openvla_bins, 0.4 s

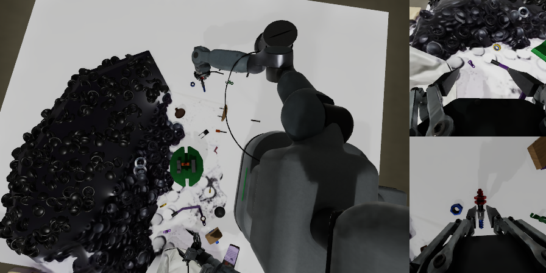R -15 -348 1206, 0 6 100, 97 -23 2, 24. L -122 527 1020, -73 -27 63, 43 -89 12, 101. Camera 1187, 0 -12 -99

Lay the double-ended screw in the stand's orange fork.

128 129 135 128 128 128 59 128 128 128 128 128 128 255
